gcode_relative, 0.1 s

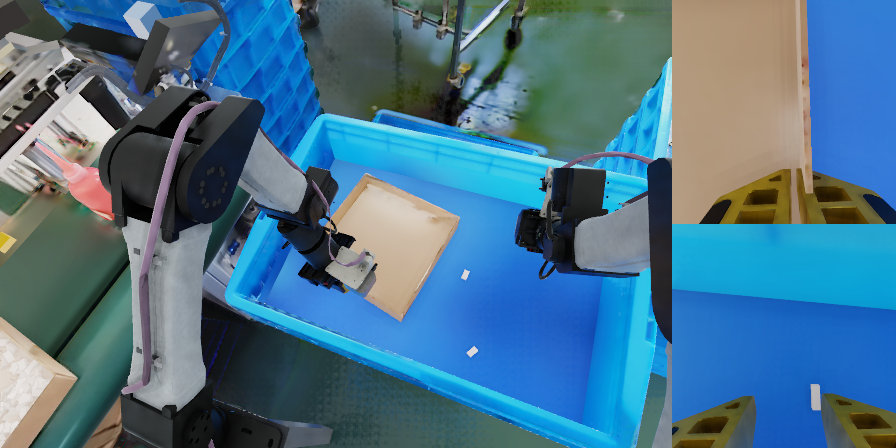R 462 -163 67, 55 5 -83, 6 -100 -2, 33. L 290 141 38, -14 -44 -89, -96 29 1, 3. Camera 80 -20 744, 40 28 -87, 30 -94 -16

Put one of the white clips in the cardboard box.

T1 G91 G1 X0.5 Y-3.5 Z-3.8 A-0.2 B0.4 C-0.1 S25.7
T2 G91 G1 X0.0 Y0.0 Z0.0 A0.0 B0.0 C0.0 S1.6
